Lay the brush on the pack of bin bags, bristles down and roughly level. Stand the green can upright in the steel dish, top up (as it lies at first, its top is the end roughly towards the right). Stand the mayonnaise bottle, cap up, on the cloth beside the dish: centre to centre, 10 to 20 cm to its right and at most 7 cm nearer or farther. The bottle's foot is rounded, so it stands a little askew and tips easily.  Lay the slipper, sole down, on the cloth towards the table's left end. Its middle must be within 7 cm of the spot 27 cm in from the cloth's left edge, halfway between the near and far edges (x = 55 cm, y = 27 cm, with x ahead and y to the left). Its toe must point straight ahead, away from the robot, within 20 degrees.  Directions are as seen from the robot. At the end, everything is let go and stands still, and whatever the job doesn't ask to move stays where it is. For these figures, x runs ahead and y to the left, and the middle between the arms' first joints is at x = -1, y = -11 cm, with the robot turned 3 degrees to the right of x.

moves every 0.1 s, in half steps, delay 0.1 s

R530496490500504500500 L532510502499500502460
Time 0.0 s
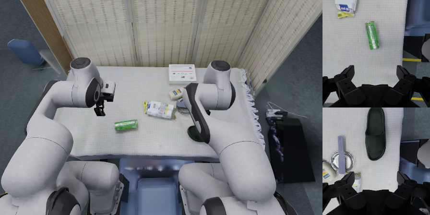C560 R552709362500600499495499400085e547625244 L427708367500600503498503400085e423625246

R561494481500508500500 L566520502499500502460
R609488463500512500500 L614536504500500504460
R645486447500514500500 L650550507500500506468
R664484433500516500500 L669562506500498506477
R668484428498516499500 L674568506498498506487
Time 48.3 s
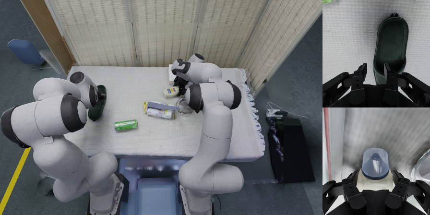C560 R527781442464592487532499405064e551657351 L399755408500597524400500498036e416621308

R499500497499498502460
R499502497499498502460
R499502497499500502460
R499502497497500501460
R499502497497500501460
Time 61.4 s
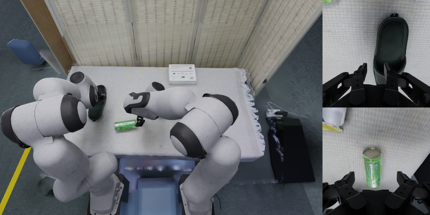C560 R460757374458590493516499401085e529623305 L399755408500597524400500498036e416621308

R498508506
hold
hold
R500496500
R501496498
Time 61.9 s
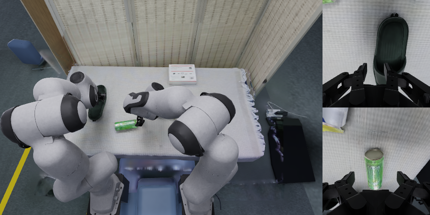C560 R460759376458591493515500401085e528624307 L399755408500597524400500498036e416621308

R503496499
R503496497
R503496497
R501496496
R501496496
R501496496
R501496496
R501496496
R501496496
R501498496
R501500496
R502500494
R504500495
R501500496
hold
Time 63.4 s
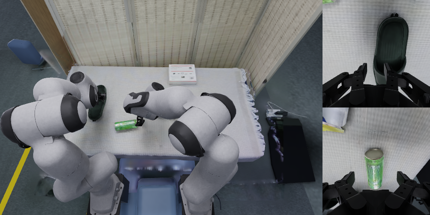C560 R460758375458591493515500401085e528624307 L399755408500597524400500498036e416621308

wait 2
R490520503
R483538504
R470568505500498500500
R460596510
R454606512
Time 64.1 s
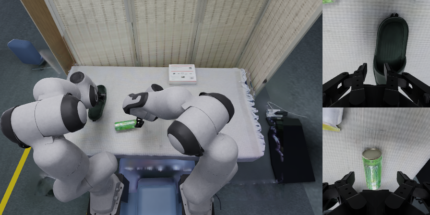C560 R459761374457590493515500401085e527625308 L399755408500597524400500498036e416621308

R450610517
R456592519
R462576521
R472550523
R480532524
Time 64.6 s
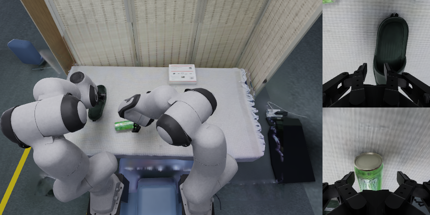C560 R453775372458591492516499401085e519632317 L399755408500597524400500498036e416621308

R485520522
R488514521
R490514520
R492514516
R494514510
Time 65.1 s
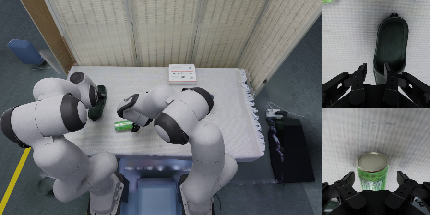C560 R451777374458590493516500401085e517634319 L399755408500597524400500498036e416621308

R496510505
R499504502
hold
R501496498
R501494498
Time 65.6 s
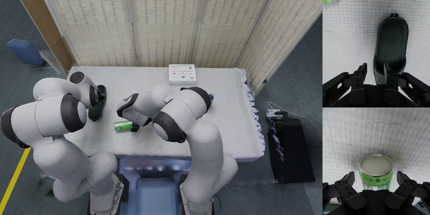C560 R450779376458590493516500401085e516635321 L399755408500597524400500498036e416621308

R501494498
R501494498
R503496499
R503496499
R503496499
R503496497
R501496496
R501496496
R501496496
R503498497
R504498495
R504500495
R504500495
hold
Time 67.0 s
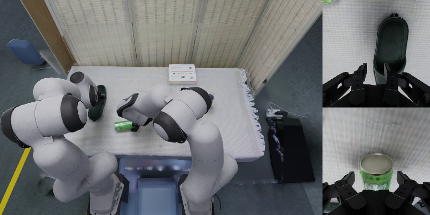C560 R451779375458590493516500401085e516635321 L399755408500597524400500498036e416621308

hold
hold
hold
R497500501500500500460
R497500501500500500460
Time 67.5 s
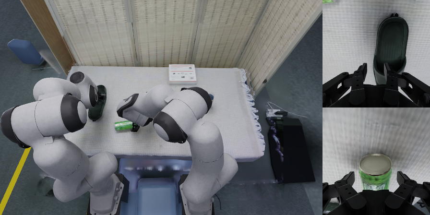C560 R451779375458591493516500401083e516635320 L399755408500597524400500498036e416621308

R498500499500500500460
R497500501500500500460
R499500502500500500460
R499500502500500500460
R499500502500500500460
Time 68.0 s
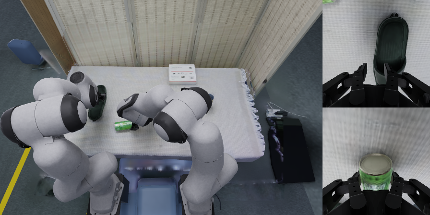C560 R451778375458591493516500401053e517634320 L399755408500597524400500498036e416621308

R499500502500500500460
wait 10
R499466502
R499434502
R500378500
R500332494
R514302491498500495490
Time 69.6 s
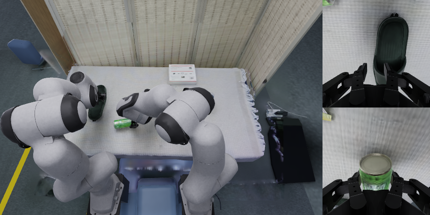C560 R450771378458591494517501401053e519632317 L399755408500597524400500498036e416621308

R529290486500502489490
R572320496501504470490
R611354507503508454490
R640404520505510442490
R653442532507512434490
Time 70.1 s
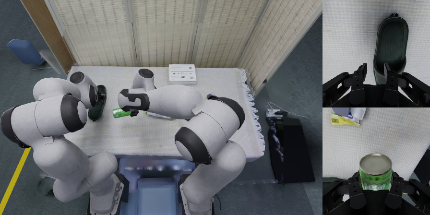C560 R458739381472596496517501402053e533621300 L399755408500597524400500498036e416621308

R653464543507512432490
R650472550508512430490
R645470557508512430490
R644468561508510430490
R640466565509510428490
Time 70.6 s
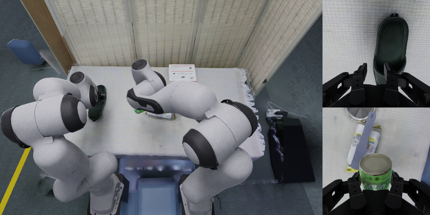C560 R488732388516599502513500401053e538619297 L399755408500597524400500498036e416621308

R638468569509510428490
R638470571507510428490
R638472571507510428490
R639470572508510426490
R639470572508510426490
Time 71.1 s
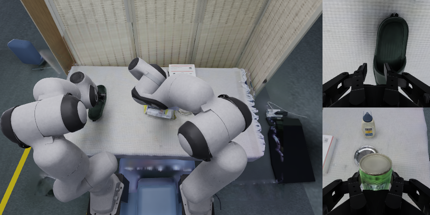C560 R516726398557582504509499400053e535621303 L399755408500597524400500498036e416621308

R639482572508510426490
R638494571508510426490
R610538560505508438490
R581576551504508450490
R544606536504504467490
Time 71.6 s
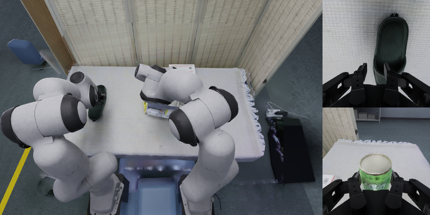C560 R542727408585553503505499400053e530627315 L399755408500597524400500498036e416621308

R520616527504502478490
R504610523505500487490
R498600523506500491490
R499568523505498493490
R499544523507498494490
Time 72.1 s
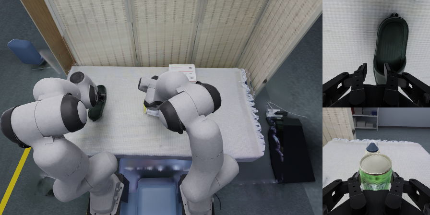C560 R546749409590545501502497400053e523637328 L399755408500597524400500498036e416621308

R501520524507498494490
R501504524506498496490
R502496522506498496490
R503494520506498496490
R504494517506498496490
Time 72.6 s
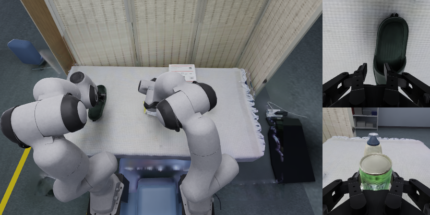C560 R545754410590544501502498400053e521641331 L399755408500597524400500498036e416621308

R505496515504498495490
R504498512
R503498508
R502500505
hold
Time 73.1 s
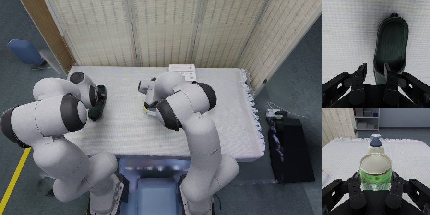C560 R545753412590543503503499400053e521641332 L399755408500597524400500498036e416621308

hold
R501496498
R499496497
R499496497
R499496497
R501496498
R499496497
R499496497
hold
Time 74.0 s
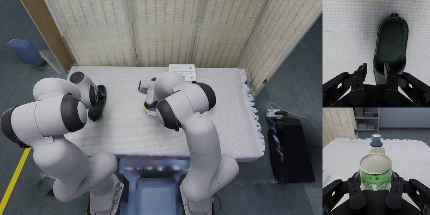C560 R546753412591542502503500400053e520642332 L399755408500597524400500498036e416621308

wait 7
R502504501
R502510501
R502516501
R501520503
R501526503
R501528503
R500532504
R498532506
R497528507
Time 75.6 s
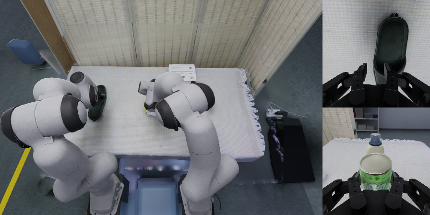C560 R546755411591541502503499400053e520643333 L399755408500597524400500498036e416621308

R497522507
R497518507
R497518507
R497518507
R497518507
R497518507
R500500500500500500490
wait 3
R500500500500500500529
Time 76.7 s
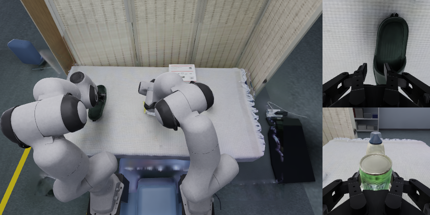C560 R546756412591541502503499400053e519644334 L399755408500597524400500498036e416621308

R500500500500500500529
R500500500500500500529
R501500498500500500521
R501500498500500500512
hold
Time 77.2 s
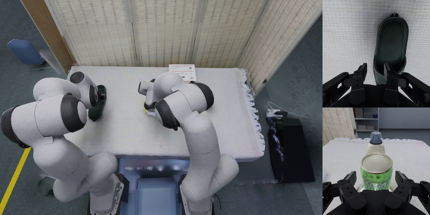C560 R546756412591541502503499400080e519644334 L399755408500597524400500498036e416621308

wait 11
R488482497
R473464498
R451432498
R433400495
R428390493
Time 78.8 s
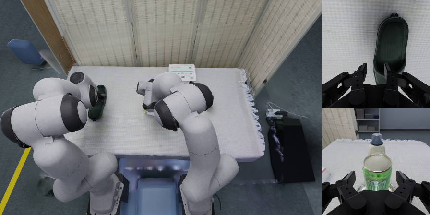C560 R542753413592540504504501400082e518643332 L399755408500597524400500498036e416621308

R427392489495504502500
R451424487492504503500
R475456488490504503500
R494480489490504503500
R501492487490506503500
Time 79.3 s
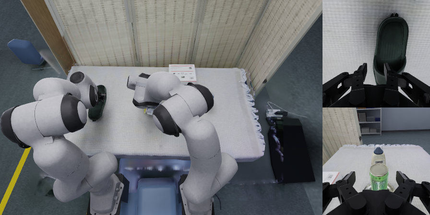C560 R532738413592540506505503400082e517638327 L399755408500597524400500498036e416621308

R501494487490506503500
R501494487490506503500
R500494494492504503500
R499494497495502502500
R498494499
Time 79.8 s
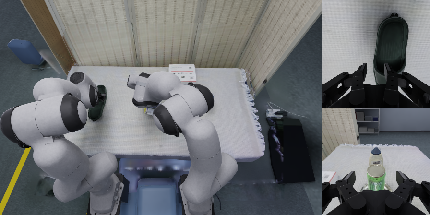C560 R532738411592540503503500400082e518638327 L399755408500597524400500498036e416621308

R498496499
hold
hold
hold
hold
